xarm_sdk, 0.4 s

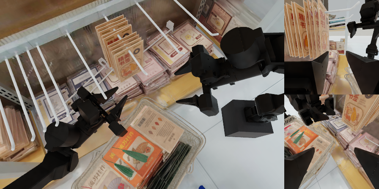R 186 -166 251, 39 66 -65, 86 -52 -1, 86. L 265 -11 218, 27 -96 11, -96 -27 0, 37. Camera 55 29 680, 35 -19 -92, -50 -87 -1
right.set_servo_cartesian([186.1, -166.1, 251.2, -179.2, -49.7, 58.4])
right.set_gripper_position(849)
left.set_servo_cartesian([265.1, -11.1, 218.2, 1.9, -83.4, 103.8])
left.set_gripper_position(364)

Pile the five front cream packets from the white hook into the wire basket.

right.set_servo_cartesian([186.1, -166.1, 251.2, -179.2, -49.7, 58.3])
right.set_gripper_position(850)
left.set_servo_cartesian([296.4, -18.4, 215.4, 2.9, -83.5, 102.2])
left.set_gripper_position(357)
